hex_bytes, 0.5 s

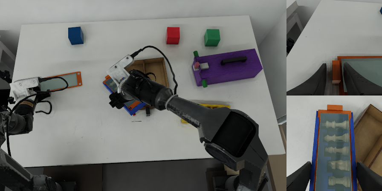R -61 761 309, -18 94 29, 77 -5 63, 69. L -419 832 368, -17 53 83, 98 1 20, 25. Camera 853, 0 93 37, 100 0 0

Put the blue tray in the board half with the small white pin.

722A20802661914BEDAFE800800800800800800B39
